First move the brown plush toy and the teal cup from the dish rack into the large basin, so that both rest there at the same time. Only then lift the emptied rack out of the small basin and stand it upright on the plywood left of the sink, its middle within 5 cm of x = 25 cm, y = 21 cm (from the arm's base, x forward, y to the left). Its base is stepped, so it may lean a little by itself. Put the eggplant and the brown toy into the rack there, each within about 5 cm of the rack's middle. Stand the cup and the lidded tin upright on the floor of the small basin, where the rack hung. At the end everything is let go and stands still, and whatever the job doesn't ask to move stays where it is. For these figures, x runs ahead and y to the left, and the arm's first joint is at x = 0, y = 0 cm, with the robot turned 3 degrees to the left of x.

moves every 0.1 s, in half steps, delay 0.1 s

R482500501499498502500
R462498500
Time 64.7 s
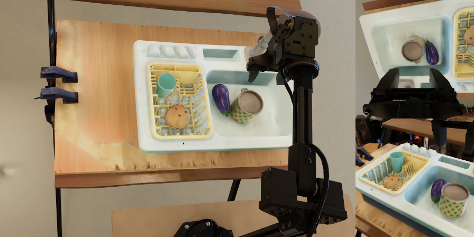C563 R584640335514599503401514503050

R423500503498494506500
R391500505495488509500
R371500504493484512500
R363500505494484513500
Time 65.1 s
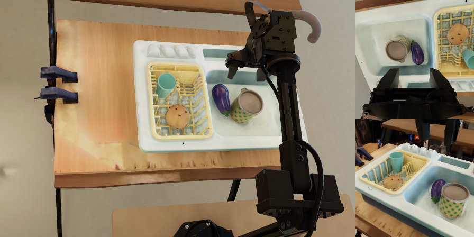C563 R571640337511599501401511501050

R368506504496484515500
R373512501495482516500
R399542498495488509500
R420566497497494503500
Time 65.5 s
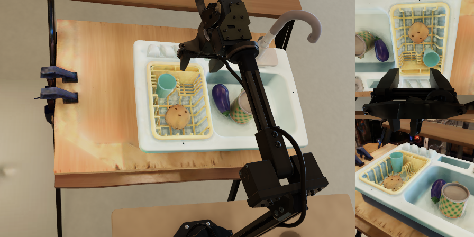C563 R547643339501600500400501493050

R453570495
R478570490494496501500
R490550490
R495532491
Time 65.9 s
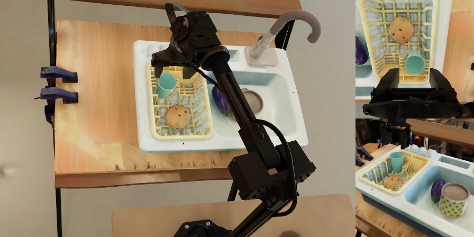C563 R539655340500600500400500490050

R496514492
R496504492
R493500492
R493500492
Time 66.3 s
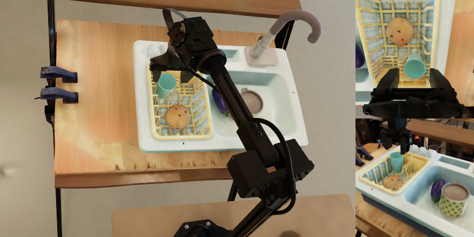C563 R539658339500600500400500490050

R493500492
R495500493
R497500495
R498500496
hold
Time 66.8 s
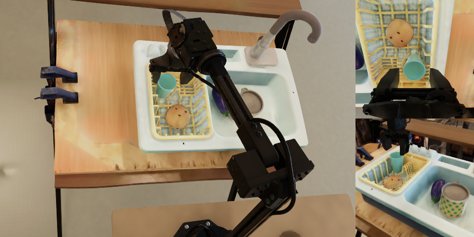C563 R539658339500600499400500490050

hold
hold
R506516502500502497500
R513532506
R513534503
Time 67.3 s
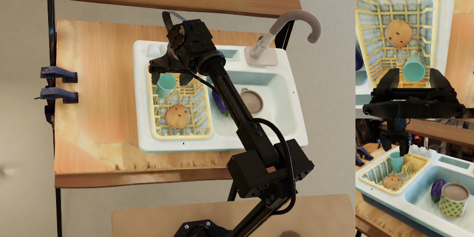C563 R539659339500600499400500491050

R512532502500502497500
R510520503500500497460
R509508502500500497460
R507504503500500497460
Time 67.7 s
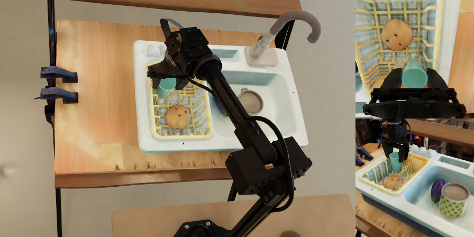C563 R539664339500600499400500491040

R506504502500500497460
R506504502501500498460
R506484502
R503464503
R500440503
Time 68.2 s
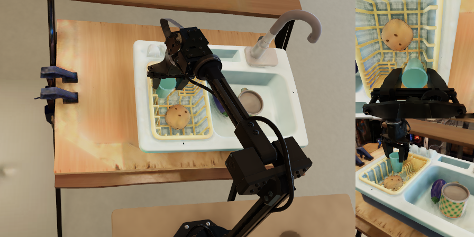C563 R539664338500600497400500491040

R496426505504498501490
R495434506506498502490
R496452505506498502490
R499474502
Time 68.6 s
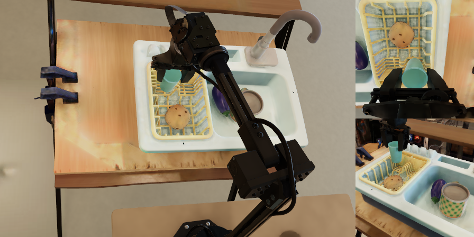C563 R540655338501600496400500492040

R499484502
R500488503
R502490501
R502490501
R499488502
R499492502
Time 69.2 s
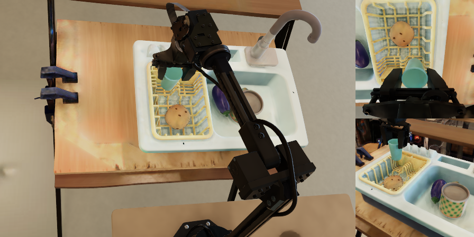C563 R540653339500600497400500492040

R500494500
hold
hold
hold
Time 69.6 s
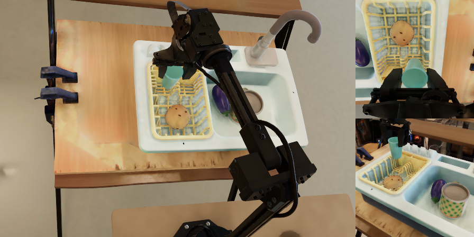C563 R540652339500600498400500492040

hold
R519500505
R539502509
R581502514
R616502519
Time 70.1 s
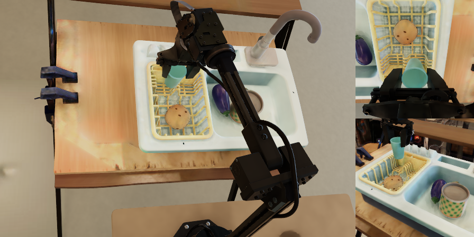C563 R543652340500600498401500489040

R636504522498506499490
R641506523498508499490
R640510520497508500490
R639508522499506502490
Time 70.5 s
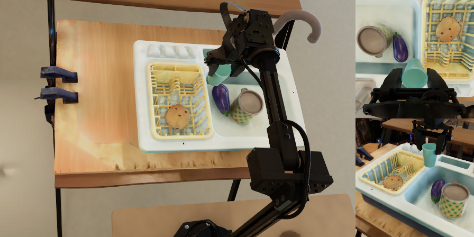C563 R569651344501600499401501489040

R633522520497506503490
R623532519497506503490
R591564511497506503490
R563588507497504503490
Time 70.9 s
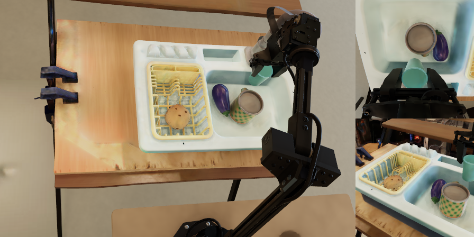C563 R593654348501600500400501491040

R532584502
R509576495495502503490
R499556494
R498542496
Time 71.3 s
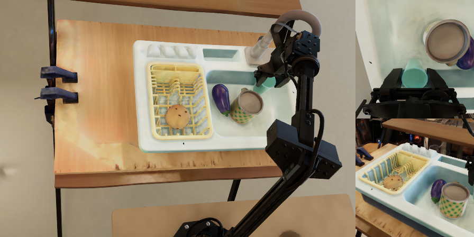C563 R600667349502600500400502493040

R498528496497500503514
R498518496497500503511
R498510499497500503509
R498510499
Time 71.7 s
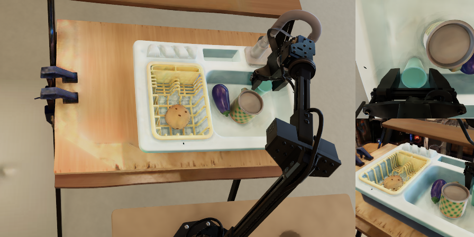C563 R600670349502600499400501493048

R497510497
R497510497
R500506497
R500506497
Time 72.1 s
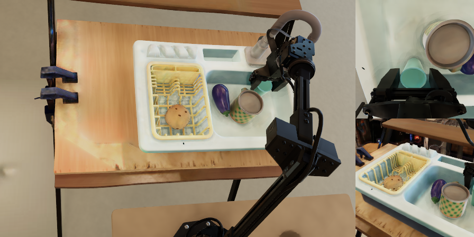C563 R600670349501600499400501493049

hold
hold
hold
hold
